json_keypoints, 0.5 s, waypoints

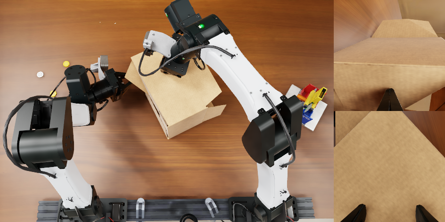R 405 29 160, 15 37 -92, 95 -30 3, 48. L 400 133 82, 50 -83 -23, 8 -22 97, 0. Camera 29 37 896, 30 -1 -95, -1 -100 0
{"right": {"points": [387.3, -14.8, 270.6, 372.5, 39.7, 159.3, 437.8, 19.0, 161.6]}, "left": {"points": [340.2, 232.8, 109.4, 401.2, 130.5, 91.8, 399.7, 134.9, 72.3]}}

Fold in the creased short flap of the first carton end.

{"right": {"points": [386.3, -12.6, 258.7, 366.8, 40.9, 147.6, 432.9, 20.8, 147.7]}, "left": {"points": [328.0, 229.7, 95.1, 388.5, 128.1, 72.4, 385.5, 132.6, 53.2]}}
